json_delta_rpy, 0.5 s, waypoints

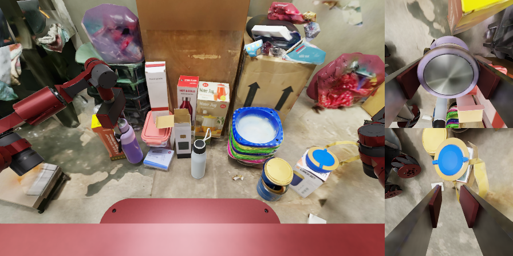R 490 -646 371, -18 30 -94, 78 -54 -32, 25. L 625 311 316, 0 1 -100, 100 -8 0, 62. Base. Camera 91 -2 928, 65 -1 -76, 0 -100 1

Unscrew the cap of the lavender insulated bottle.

{"right": {"position": {"x": 0.0, "y": -0.1, "z": 0.1}, "rotation": {"roll": 0.0, "pitch": -0.1, "yaw": -0.1}, "grip": 0.26}, "left": {"position": {"x": -111.6, "y": -3.8, "z": 71.9}, "rotation": {"roll": 0.1, "pitch": 0.4, "yaw": -0.3}, "grip": 0.23}}
